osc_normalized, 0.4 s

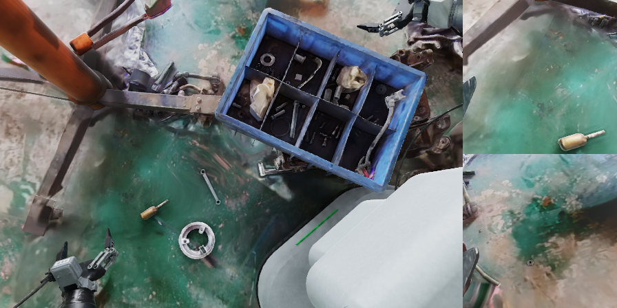R 415 -456 369, 75 30 -59, 35 -94 -3, 101. L 409 460 368, 74 -30 -60, -37 -93 2, 101. Camera 247 149 1120, 13 -10 -99, -64 -77 0

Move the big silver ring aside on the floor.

[0.000, 0.000, 0.000, 0.000, 0.000, 0.000, -1.00, -0.144, -0.130, -0.216, 0.046, 0.215, 0.036, -0.86]
